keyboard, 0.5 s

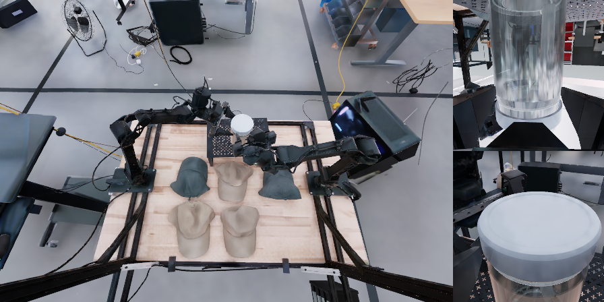R 84 646 395, -35 25 90, 93 1 36, 79. L 33 683 450, 92 20 -34, 35 -1 94, 80. Camera 927, 0 90 43, 100 0 0

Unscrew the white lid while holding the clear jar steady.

R> a3 w8 L> a1 f1 x12
